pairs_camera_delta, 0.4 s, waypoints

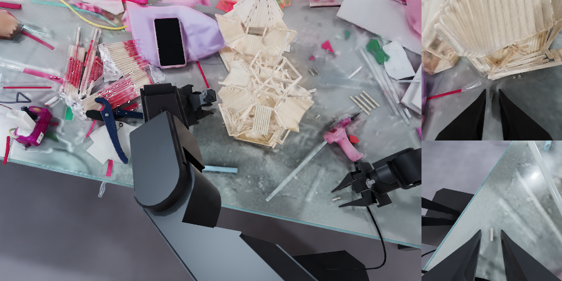R 315 139 707, -62 49 61, -31 -87 38, 34. L -6 -86 798, 69 -1 72, 16 98 -13, 22. Camera 699, 5 -43 -90

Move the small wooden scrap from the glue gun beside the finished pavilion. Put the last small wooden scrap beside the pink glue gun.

R: position x=+0 y=+4 z=+9 rotation rx=-0.3 ry=+0.2 rz=+0.3 grip=+1 | L: position x=+0 y=+4 z=+6 rotation rx=+0.0 ry=-0.7 rz=-0.1 grip=+1
